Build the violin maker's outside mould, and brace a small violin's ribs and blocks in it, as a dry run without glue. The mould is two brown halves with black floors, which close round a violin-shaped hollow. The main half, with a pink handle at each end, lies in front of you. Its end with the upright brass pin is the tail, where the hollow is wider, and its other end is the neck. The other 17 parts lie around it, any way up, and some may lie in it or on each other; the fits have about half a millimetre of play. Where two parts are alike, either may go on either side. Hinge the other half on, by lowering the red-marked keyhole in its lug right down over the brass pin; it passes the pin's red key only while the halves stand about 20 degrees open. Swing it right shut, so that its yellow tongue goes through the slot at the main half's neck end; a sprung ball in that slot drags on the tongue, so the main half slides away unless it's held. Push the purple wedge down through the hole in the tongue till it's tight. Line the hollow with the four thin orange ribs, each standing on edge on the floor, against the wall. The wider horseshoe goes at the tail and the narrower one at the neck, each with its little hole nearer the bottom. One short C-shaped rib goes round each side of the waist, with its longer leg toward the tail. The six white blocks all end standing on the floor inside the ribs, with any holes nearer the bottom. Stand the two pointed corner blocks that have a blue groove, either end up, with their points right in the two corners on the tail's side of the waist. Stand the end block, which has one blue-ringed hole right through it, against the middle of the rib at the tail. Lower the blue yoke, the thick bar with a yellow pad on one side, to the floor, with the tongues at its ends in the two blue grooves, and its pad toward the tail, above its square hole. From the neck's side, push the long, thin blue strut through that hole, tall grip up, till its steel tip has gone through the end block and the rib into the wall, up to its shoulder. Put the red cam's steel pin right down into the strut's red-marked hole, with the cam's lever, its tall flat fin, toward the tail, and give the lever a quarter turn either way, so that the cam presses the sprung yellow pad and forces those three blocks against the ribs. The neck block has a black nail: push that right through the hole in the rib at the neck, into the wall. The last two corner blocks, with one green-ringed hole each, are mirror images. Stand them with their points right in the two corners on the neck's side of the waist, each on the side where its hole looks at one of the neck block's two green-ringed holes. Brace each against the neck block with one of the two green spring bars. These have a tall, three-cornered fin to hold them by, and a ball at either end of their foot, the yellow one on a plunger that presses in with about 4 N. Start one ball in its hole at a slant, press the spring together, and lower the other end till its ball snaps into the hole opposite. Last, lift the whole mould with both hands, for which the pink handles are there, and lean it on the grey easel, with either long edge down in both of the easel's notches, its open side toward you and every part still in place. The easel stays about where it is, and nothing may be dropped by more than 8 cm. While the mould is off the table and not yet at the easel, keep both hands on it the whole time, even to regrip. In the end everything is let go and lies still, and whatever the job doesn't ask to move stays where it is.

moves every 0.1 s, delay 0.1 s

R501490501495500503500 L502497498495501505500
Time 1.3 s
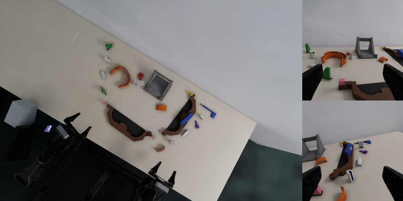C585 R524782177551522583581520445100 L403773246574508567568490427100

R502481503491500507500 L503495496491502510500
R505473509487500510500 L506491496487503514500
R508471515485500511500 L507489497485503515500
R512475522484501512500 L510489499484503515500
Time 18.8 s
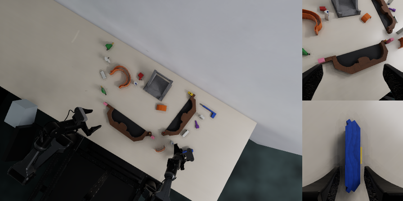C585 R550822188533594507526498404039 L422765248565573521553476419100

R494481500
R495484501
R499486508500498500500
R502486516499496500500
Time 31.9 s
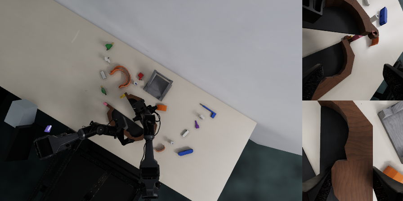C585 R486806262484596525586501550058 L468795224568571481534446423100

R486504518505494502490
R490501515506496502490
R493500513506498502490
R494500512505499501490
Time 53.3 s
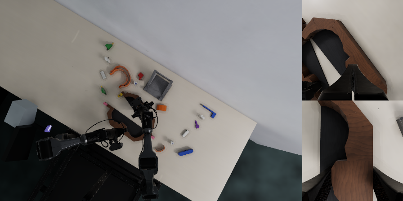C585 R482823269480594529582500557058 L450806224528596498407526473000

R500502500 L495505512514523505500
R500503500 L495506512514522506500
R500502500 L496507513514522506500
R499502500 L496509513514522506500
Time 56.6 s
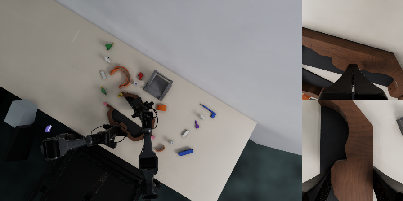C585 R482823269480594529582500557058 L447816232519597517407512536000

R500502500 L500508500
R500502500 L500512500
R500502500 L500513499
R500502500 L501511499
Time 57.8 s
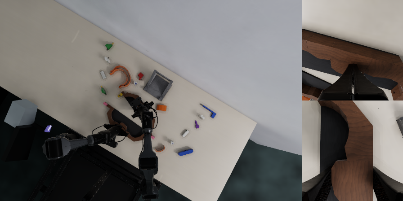C585 R482823269480594529582500557058 L448819232521596519408513537000

L496518497498499502500
L496518497498499502500
R500502499 L497519497498499502500
L497518497
L497518497
L496518497498499501500
L496519497498499502500
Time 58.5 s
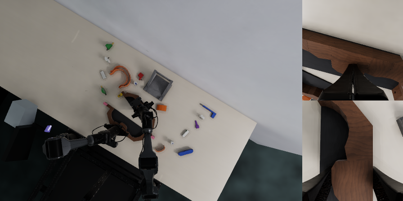C585 R482823269480594529582500557058 L448819233522596519408513537000

L496519497498499502500
L496520497498499502500
L496520497498498502500
L495520497497498503500
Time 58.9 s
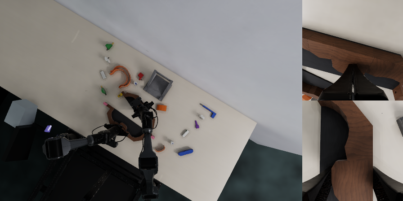C585 R482823269480594529582500557058 L448819233523595519408514537000

R500502500 L495521496497499503500
L494521497498499503500
L494521496498499503500
R498499499500499500490 L494522496498499503500
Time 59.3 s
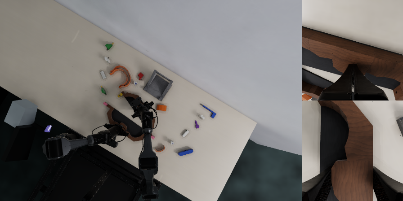C585 R482823269480594529582500557058 L449819233523595520408515537000

R497496500501498500490 L494522496497499503500
R492497498501495500490 L493522496497499504500
R488497496501492500490 L493521496498500504500
R483497494501489499490 L493522496497500504500
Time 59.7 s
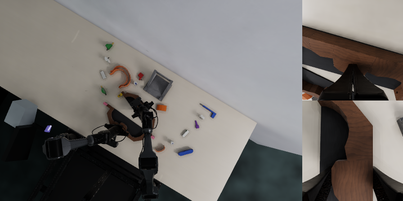C585 R481823269480594529582500558058 L449819233524595520408515537000

R480497492500487499490 L492523496497499504500
R477497490500485499490 L492523496498499504500
R476497489500485499490 L492523495497499504500
R478498489500486499490 L493525495497499504500
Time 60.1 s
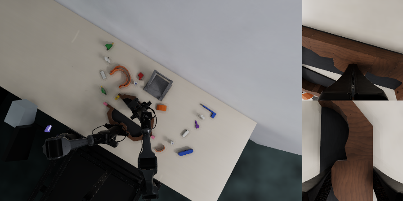C585 R477823267477593528576499565058 L449819233524595520409516538000

R481498489500488499490 L491527496497499505500
R483498490499489499490 L492524496497499505500
R484497490499490499490 L492524496497499505500
R485497490499490499490 L491524495497499505500
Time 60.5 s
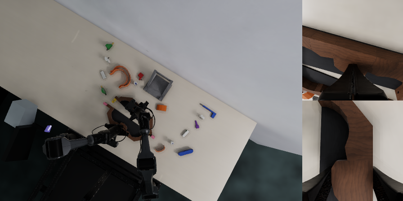C585 R474823266475593526571499571058 L449819233525595520409516538000

R485498490499490499490 L491525495497499505500
R484498489499490499490 L491525495497499505500
R484498489499490499490 L491525496497499505500
R484498488499489499490 L491525496497499505500
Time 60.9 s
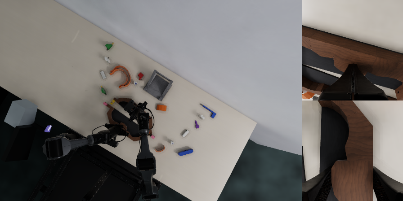C585 R472823265474593525567499574058 L449819233525595520409516538000

R484498488499489499490 L491524495497499505500
R484498488499489499490 L491524495497499505500
R485498488499490499490 L491525495497499505500
R485498488499489499490 L491525495497499505500
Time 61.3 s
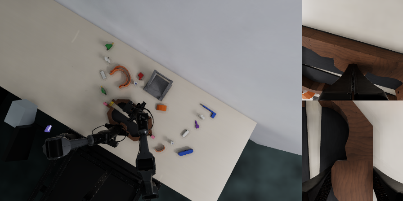C585 R470823264473593524564499577058 L449819233525595520409516538000

R485498488499489499490 L491525495497499505500
R485498488499490499490 L491525495497499505500
R485498487499489499490 L491524495497499505500
R485498487499489499490 L491524495497499505500
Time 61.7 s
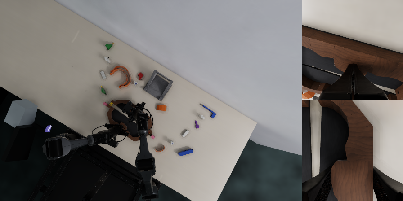C585 R469823263472593524562498578058 L449819233525595520409516538000

R484498487498489499490 L491525495497499505500
R485498487498490499490 L491525495497499505500
R486498488498490499490 L491525495497499505500
R486498488498491499490 L491525495497499505500
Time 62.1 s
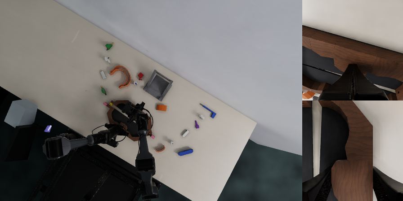C585 R469823263472593524561498579058 L450819233525595520409516538000

R486498488498491499490 L491525495497499505500
R487498489498491499490 L491524495497499505500
R486498489498491499490 L491524495497499505500
R486498489498491499490 L491524495497499505500
R487498489498491499490 L491525495497499505500
R487498488498491499490 L491525495497499505500
R486498488498491499490 L490525495497499505500
R484498487498489499490 L490524495497499505500
R482498485498488499490 L491524495497499505500
R480498483498486499490 L492524495498499505500
R479498482498485499490 L491524495498499505500
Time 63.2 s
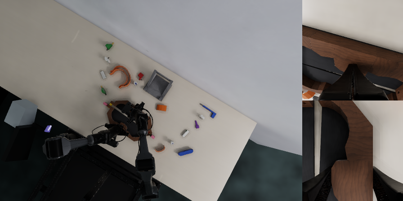C585 R468823263471593523560498580058 L450819233525595520409516538000

R480498482498486499490 L491524495497499505500
R481498483498486499490 L490525495497499505500
R483498484498488499490 L491525495497499505500
R485498485498489499490 L491525495497499505500
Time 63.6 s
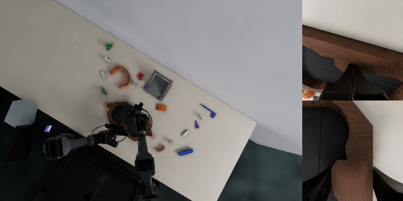C585 R466823261470593522556498583058 L450819233525595520409516538000

R485498486498489499490 L491524495497499505500
R485497486498489499490 L491524495497499505500
R485498486498490499490 L491524495497499505500
R485498486498490499490 L490525495497499505500
R485498486498490499490 L490525495497499505500
R485498486498490499490 L491525495497499505500
R485498486498490499490 L491524495497499505500
R485498486498490499490 L491524495497499505500
R493498493499495499490 L491525495497499505500
R501499500500500500490 L491525495497499505500
L491524495497499505500
L491525495497499505500
R499499499500499500519 L491525495497499505500
R499499499500499500519 L490525495497499505500
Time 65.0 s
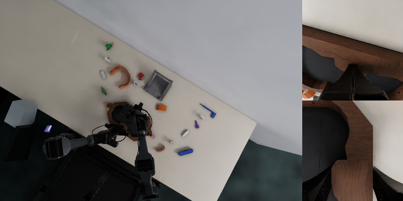C585 R466823261470593522556498583058 L450819233525595520409516538000

R499498499500499500517 L491525495497499505500
R499497496 L491524495497499505500
R500497494 L491524495497499505500
R500497494 L491525495497499505500
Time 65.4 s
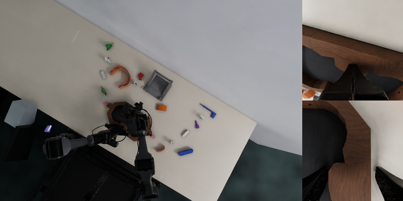C585 R466823263470592524556496583076 L450819233526595520409517538000

R500496494 L490525495497499505500
R502494493 L491524495497499505500
R504492493 L491524495497499505500
R506487492 L491524495497499505500
R506482490 L490525495497499505500
R508476488 L490525495497499506500
R510471487 L491524495497499505500
R511473488 L490524495497499505500
R511477488497500499500 L489525495497499506500
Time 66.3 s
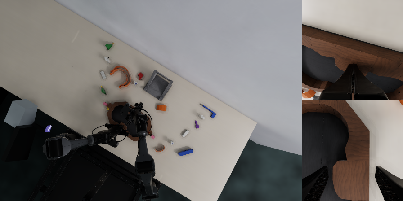C585 R466818262469592525556496583076 L450819233526595520409517538000

R509484489497500499500 L490522495497499506500
R508489490497500499500 L491520495497499505500
R507492491497500499500 L489516495497499506500
R507493491497500499500 L489510495497499506500
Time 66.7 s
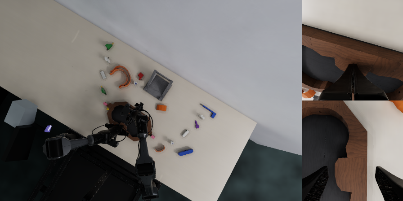C585 R467815261469592525555496583076 L450819233526595520409517538000

R507492492497500499500 L489505495497499506500
R507492492497500499500 L489503495497498507500
R507492492497500499500 L490501495498498506500
R507492492497499499500 L490498496498498506500
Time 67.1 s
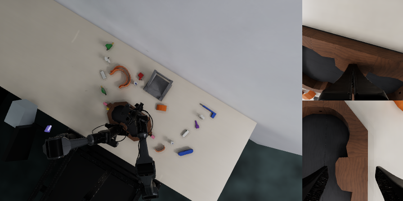C585 R467816261469592525556496583076 L450819233525595519409516538000

R507492493497499499500 L491498497498499505500
R507492493 L492495497499499504500
R507491493 L494492498499498503500
R507491494 L496490499499498502500
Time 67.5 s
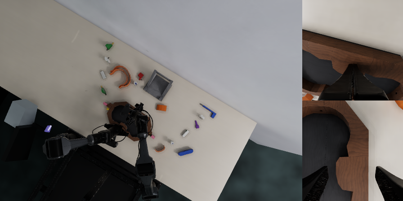C585 R467816260469592524556497583076 L448819232521596518408513538000

R507491494 L499488498
R507491494 L502488499
R507491494 L503490499
R507491494 L502492499
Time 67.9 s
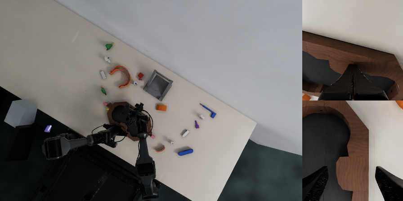C585 R467816260469592524556497583076 L446818232519597518408511537000

R507491494 L502492499
R506492495 L502492499
R503494498 L502493499
R501496500 L502493499
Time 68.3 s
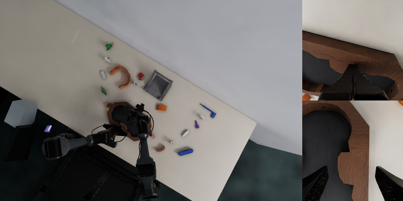C585 R469814259470593522555498584076 L446818232519597518408511537000

L502493499
L502493499
L502493499
L503494499
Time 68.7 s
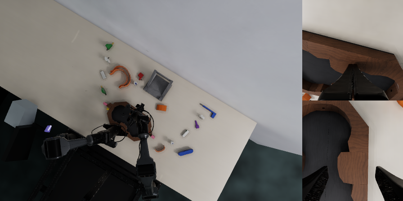C585 R469814259470593522555498584076 L447817232519597518408511537000

L502496499
L501498500
hold
hold
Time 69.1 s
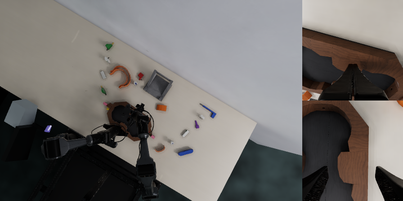C585 R469814259470593522555498584076 L447816232519597517408512536000

R505493500499504501500 L501490500500499500500
R510487500498507502500 L501481501500497499500
R518485501496514504500 L499469504498491498500
R524486501495519506500 L497462506496486496500
R526491501494522507500 L495462507494481495500
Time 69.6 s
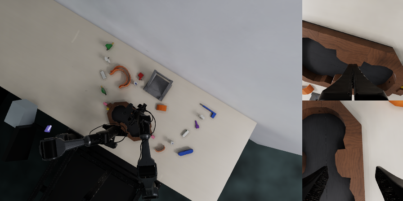C585 R473810259470593523563501578076 L447810233520596518406514533000

R526494502494523508500 L493465508493478494500
R524496501494523509462 L492470508493476494500
R523497501494523509462 L491474508492476494500
R522498501494523509476 L491476508492476494500
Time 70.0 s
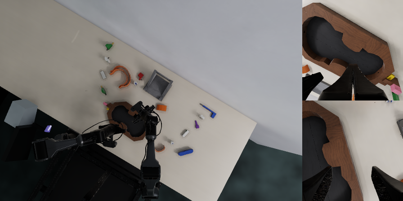C585 R483807260470592525580510559054 L446798235523596516403521510000

R522500499493523509494 L491477508491477494500
R522501499493523509500 L492478507491477493500
R522501498493523510500 L492479507491477493500
R522501498494523510500 L492480507491476493500
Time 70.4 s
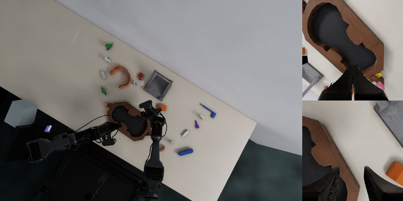C585 R491807260470591527591520536039 L443791238526596514405528484000

R522502498494523510500 L492481507491476493500
R522503498494523510500 L492482506491477493500
R522503498494523510500 L492482506491477493500
R522503497494523510500 L492483505490477492500
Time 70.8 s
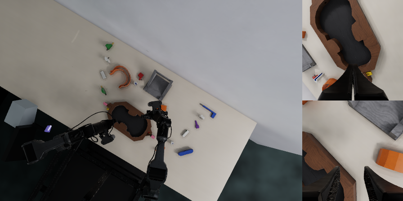C585 R500807260469590529595530510039 L440785240529595512414531459000

R522503497494523510500 L493483505490477492500
R522504497494523510500 L493483505490477492500
R522504497494523510500 L492484505490477492500
R522504497494523510500 L492484505490477492500
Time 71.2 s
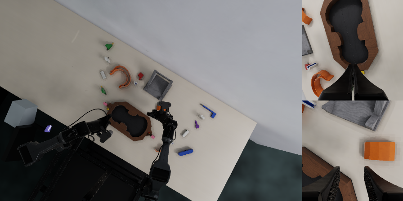C585 R508807259469590532591538484039 L437779242534594510430532437000

R522505496494523511500 L493485505490477492500
R521506495494523511500 L493486504489477492500
R521507495494523511500 L493486504489477492500
R521508495495523511500 L492486504489478491500
